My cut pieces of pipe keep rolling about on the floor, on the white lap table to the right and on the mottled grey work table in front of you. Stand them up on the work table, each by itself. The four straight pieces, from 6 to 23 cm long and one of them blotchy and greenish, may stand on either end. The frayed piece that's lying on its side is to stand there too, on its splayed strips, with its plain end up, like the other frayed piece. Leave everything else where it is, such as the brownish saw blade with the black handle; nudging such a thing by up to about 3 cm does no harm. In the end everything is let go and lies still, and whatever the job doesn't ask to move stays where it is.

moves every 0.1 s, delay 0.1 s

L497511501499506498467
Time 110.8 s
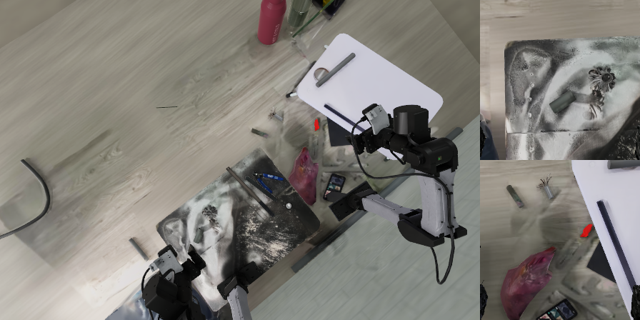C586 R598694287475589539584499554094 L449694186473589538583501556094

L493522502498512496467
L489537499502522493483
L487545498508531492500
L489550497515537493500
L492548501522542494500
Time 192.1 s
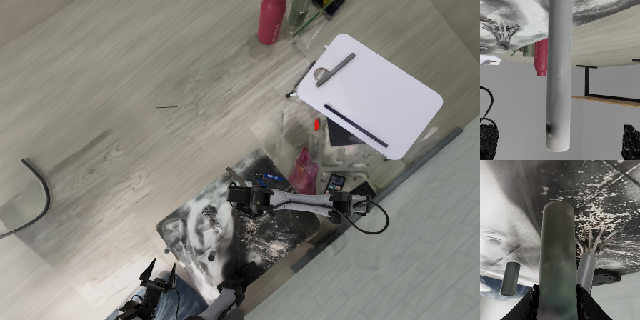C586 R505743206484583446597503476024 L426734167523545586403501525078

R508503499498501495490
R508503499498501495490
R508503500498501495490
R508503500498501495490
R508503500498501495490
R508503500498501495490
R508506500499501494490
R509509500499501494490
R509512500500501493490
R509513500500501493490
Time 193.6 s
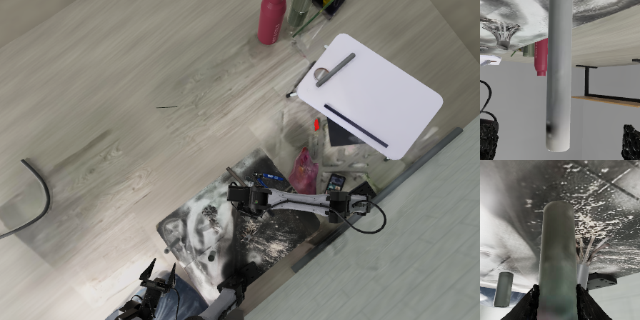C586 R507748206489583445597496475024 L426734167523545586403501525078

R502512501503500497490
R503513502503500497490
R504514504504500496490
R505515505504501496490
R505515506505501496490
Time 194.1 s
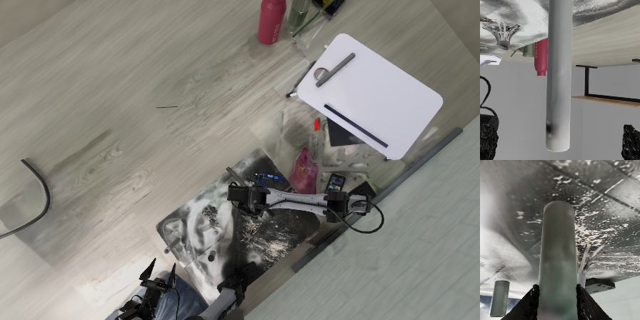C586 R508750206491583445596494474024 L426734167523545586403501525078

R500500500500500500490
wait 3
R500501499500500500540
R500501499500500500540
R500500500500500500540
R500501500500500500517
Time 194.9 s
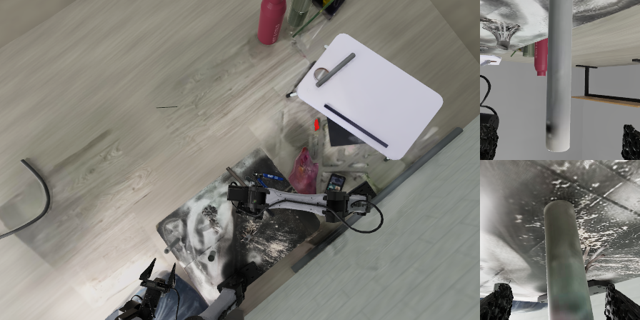C586 R508750206491583445596494474067 L426734167523545586403501525078

R500500500500500500511
hold
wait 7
R501489508501500500500
R502477516501500499500
R512473539505502497500
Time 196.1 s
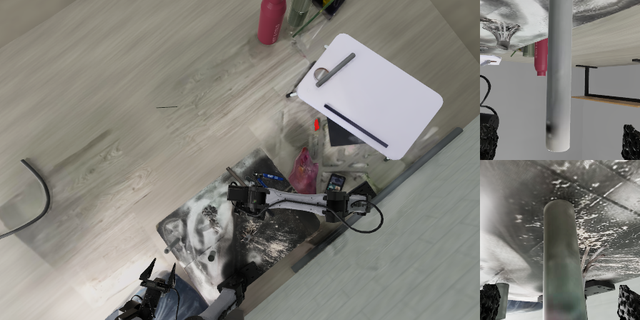C586 R507749206490583445596494474077 L426734167523545586403501525078

R523474562509503494500
R539491577512504489500
R546499582515503488500
R550503579517502487500
R553502575518500487500
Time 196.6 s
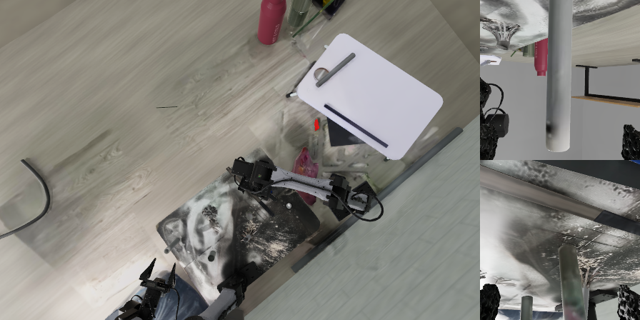C586 R515747235491589455592490463077 L426734167523545586403501525078

R556497574519500488500
R557491575520501489500
R558486577522502490500
R557480577523502490500
R558480576523501490500
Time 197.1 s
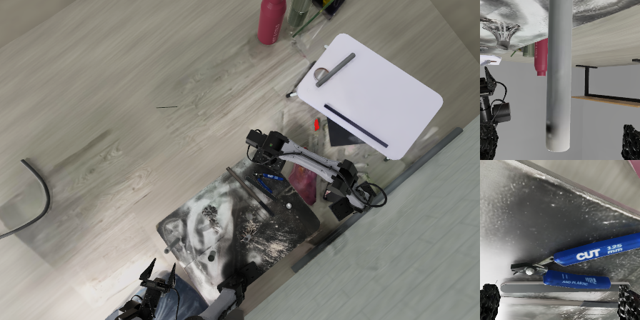C586 R531751264500596472587487453077 L426734167523545586403501525078

R559483575523501489500
R561486574522502488500
R560487575523502488500
R558486576524502489500
R556486578525501490500
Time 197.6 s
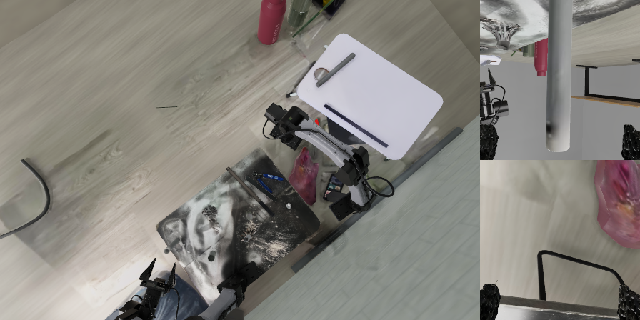C586 R552753292511599491581486442077 L426734167523545586403501525078

R555485579526501490500
R555484581527502489500
R555485581527502488500
R556486581526503487500
R557488582526503487500
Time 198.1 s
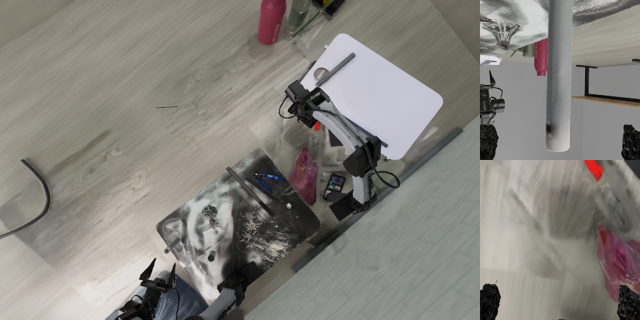C586 R573752319520597513574493433077 L426734167523545586403501525078

R557491583526504486500
R557494584526504485500
R556494585527504485500
R557491585527504485500
R558488585528505485500
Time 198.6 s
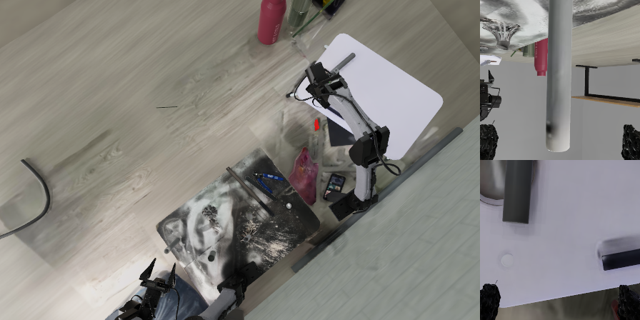C586 R594756345533589531568500427077 L426734167523545586403501525078

R555489580527505486500
R551492573525505486500
R538497557520503488500
R527499545516502490500
R516493530513501492500
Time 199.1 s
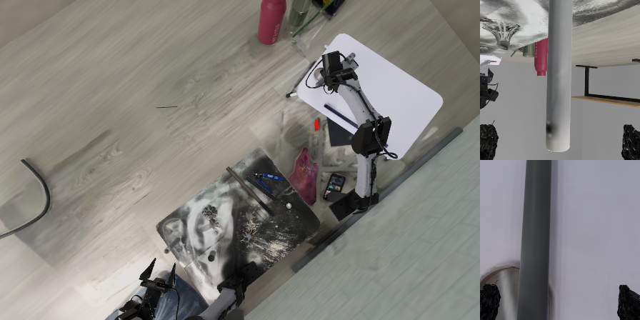C586 R612763366543579544564508424077 L426734167523545586403501525078

R509484523511501493500
R506479518510501494500
R506480515509501494500
R507481514508501494500
R507482513508502494500
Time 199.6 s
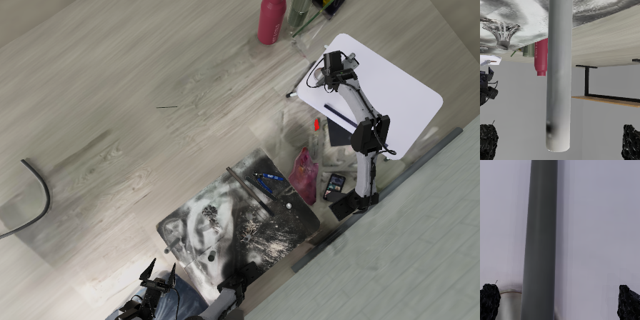C586 R613764369543577547565510424077 L426734167523545586403501525078

R507482512507502494500
R507482512507502494500
R507482512507502494500
R507484511507502494500
R507485510506502494500
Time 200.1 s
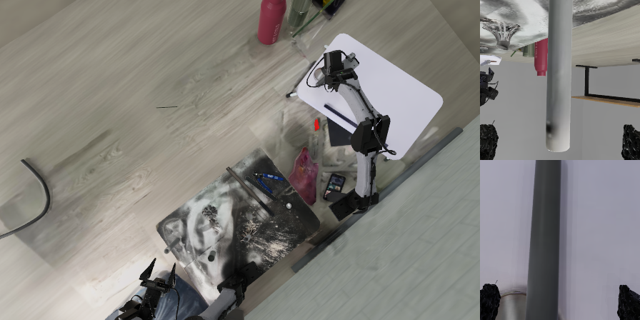C586 R613763369543576548565511424077 L426734167523545586403501525078

R507485510506502494500
R507485510506502494500
R507485510506502494500
R507485510506502494500
R506487509506502495500
R505491507504501496500
R503495504503501498500
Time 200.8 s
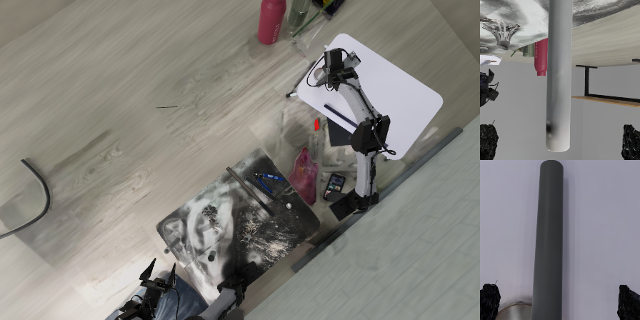C586 R614760371547573550564511424077 L426734167523545586403501525078

R502497503
R501497503
R501498502
R501498502
R501498502
R501498502
R501498502
R502500504501500499480
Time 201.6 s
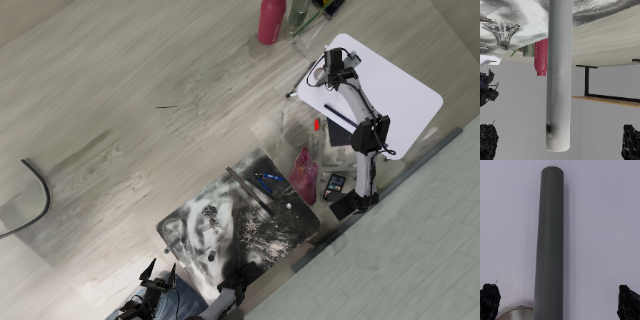C586 R614760371547572551564512424077 L426734167523545586403501525078

R503502506502500499480
R503504508502500499490
R503505508
R503505509
R504503509
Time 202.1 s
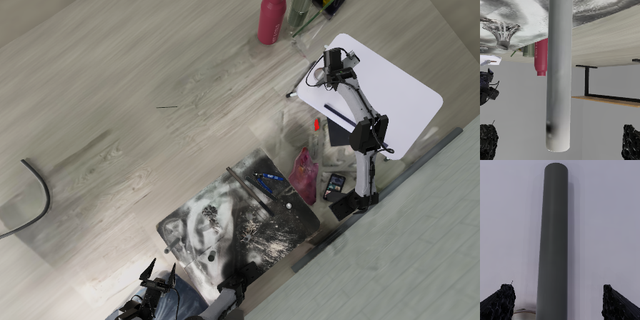C586 R614762373547572551565511425058 L426734167523545586403501525078

R505503508
R506504508
R507505507
R507506508
R507506507
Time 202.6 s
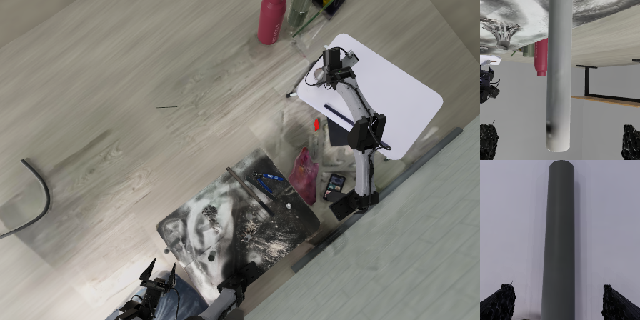C586 R614765375547572551565511425058 L426734167523545586403501525078

R506505508
R505505507
R505505507
R505506507
R505506507
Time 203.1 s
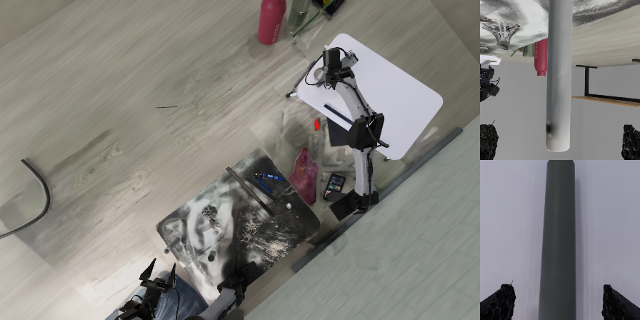C586 R615768377548571551565511424058 L426734167523545586403501525078

R506506507
R505506507
R504506505501499500500
R503506503500499501500
R502507500
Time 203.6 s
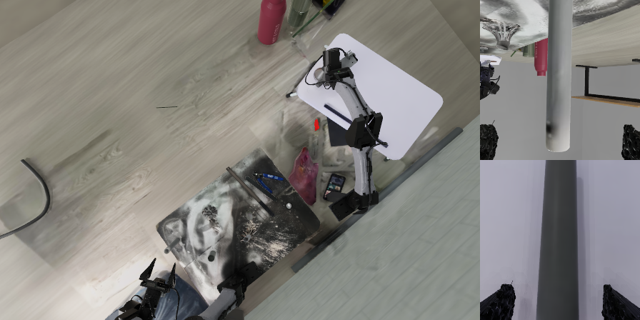C586 R616770378548571552565511425058 L426734167523545586403501525078

R502511497498499501500
R502514496496499501500
R502515495496499501500
R502516494495499501500
R501517493495499501500
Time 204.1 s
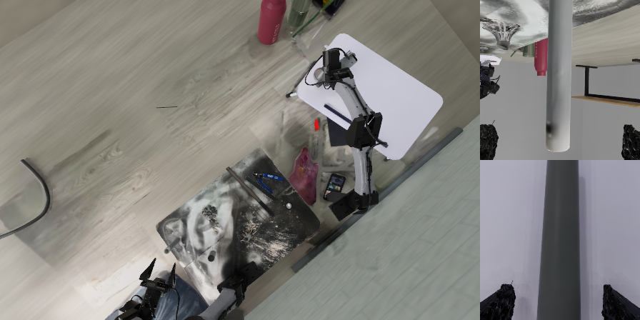C586 R616771378548571552565511425058 L426734167523545586403501525078

R501519491494499502500
R501522490493499502500
R501525489492499502500
R500500500500500500500
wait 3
R500501500500500500460
R500501500500500500460
R500501500500500500462
R500501500500500500475
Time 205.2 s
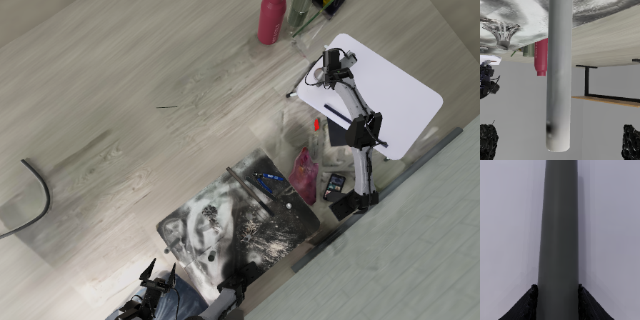C586 R616771378548571552565511425025 L426734167523545586403501525078

R500501500500500500476
R500501500500500500476
R498487496
R495473492499500501490
R490457472493498502490
R485440452487496504490
R478433430482494507490
R471429420481493510490
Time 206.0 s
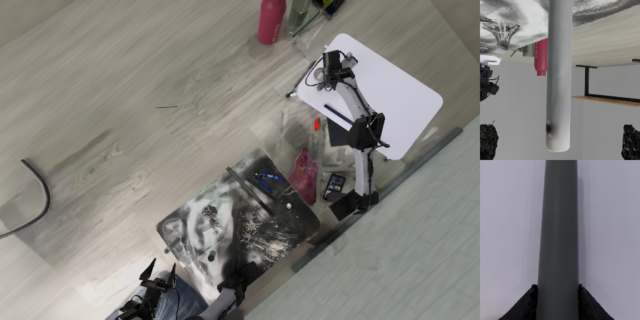C586 R615765368547577543567501426025 L426734167523545586403501525078

R467438414481493511490
R467453409479494512490
R467467404477494511490
R469474400476494511490
R470474399476494511490
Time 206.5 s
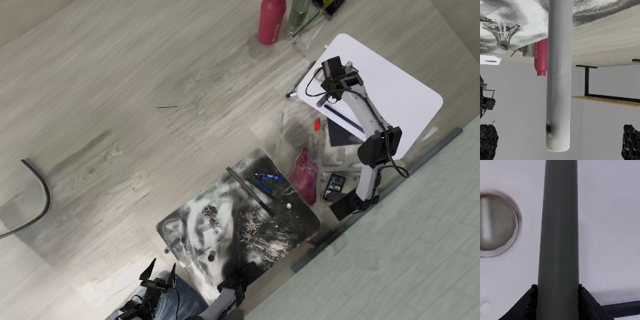C586 R602750340534590528575493435025 L426734167523545586403501525078

R471471398477495511490
R473469398478495511490
R476470395478495511490
R479472393477495510490
R481473392476496510490
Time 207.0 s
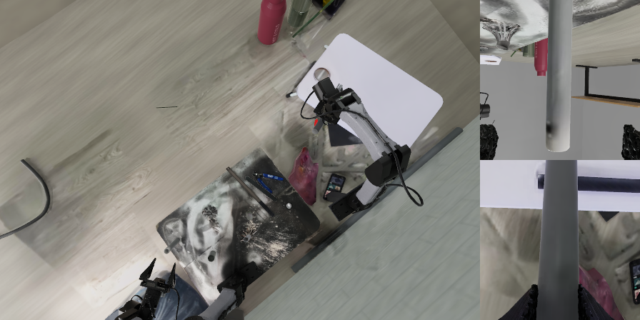C586 R589743308521597510584487446025 L426734167523545586403501525078

R482474392475496510490
R484475390474496509490
R487475388474496509490
R489474387474496508490
R492473387473496508490
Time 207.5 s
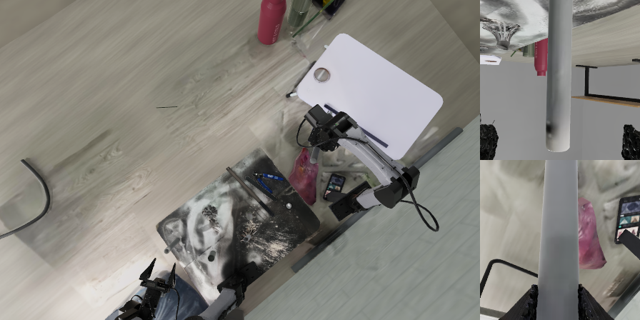C586 R578738274510599490591487461025 L426734167523545586403501525078

R494472388473497508490
R497472388472497507490
R499471387471497506490
R501471388470497505490
R503472389469497504490
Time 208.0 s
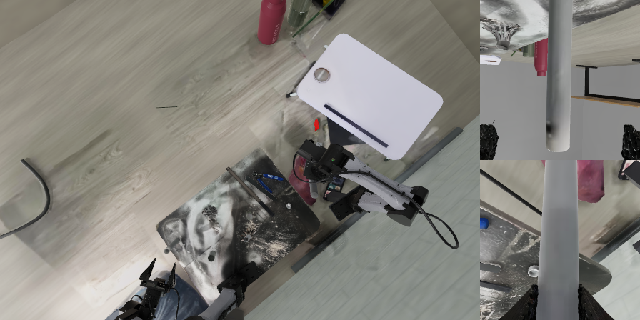C586 R569731239501595468597492478025 L426734167523545586403501525078

R501476392467496504490
R498479394466495505490
R492491407468495506490
R484500420470495508490
R486508445477499507490
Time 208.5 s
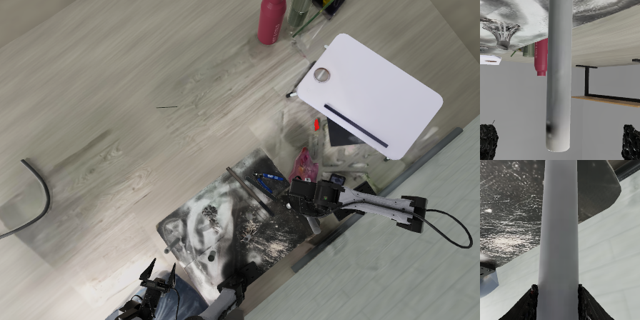C586 R565731204502582442600495496025 L426734167523545586403501525078

R490513463482501505490
R496508478486503502490
R501500484489503500490
R503493486490502499490
R507491486490502498490
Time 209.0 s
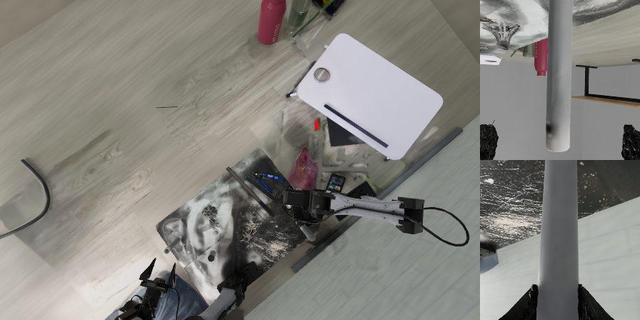C586 R560736199497577436600502497025 L426734167523545586403501525078

R510492487491502496490
R511492487491502496490
R511492487491502495490
R511492487491502496490
R512492487491502496490
R512492487491501496490
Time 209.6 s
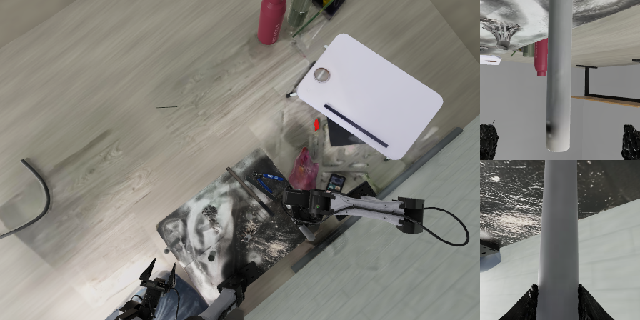C586 R559736198496577436600503497025 L426734167523545586403501525078

R512492487491501495490
R512492487491501495490
R512491487491501496490
R512491487491501496490
R512491487491501496490
R512491487491501496490
R512491487491501496490
R511492489492501496490
R509492491494501497490
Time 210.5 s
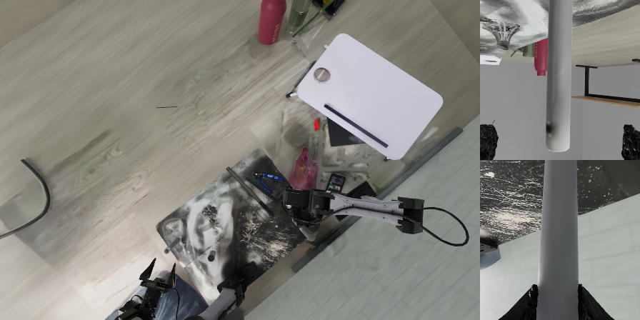C586 R560736197497574433600501496025 L426734167523545586403501525078

R508492494496501497490
R507493495497501498490
R507493496498501498490
R507494497498501498490
R507494497
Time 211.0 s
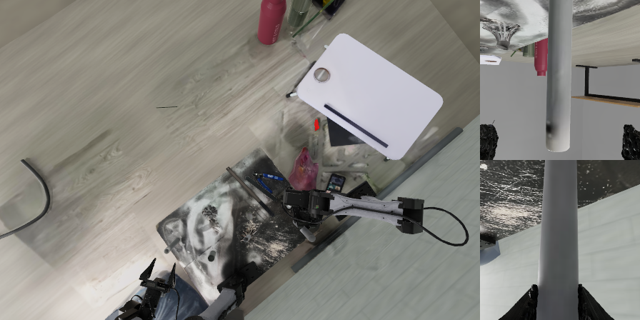C586 R560736196497573431600500496025 L426734167523545586403501525078

R507494497
R507497497497500498490
R507499497497500498490
R507502497496500498490
R506504497496500499490
R504504498496500500490
R501505498496500501490
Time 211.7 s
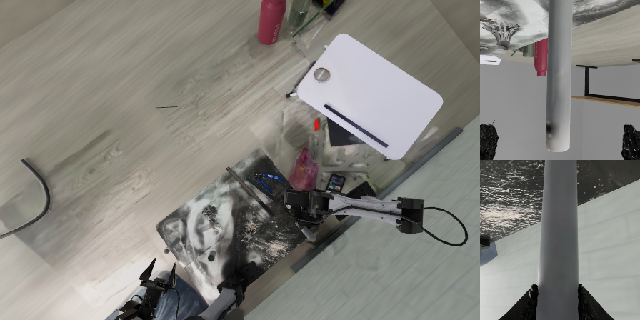C586 R563738195500571430600496496025 L426734167523545586403501525078

R499506499497500502490
R499507499497500502490
R498508499496500502490
R498507499496500502490
R498508501498500501490
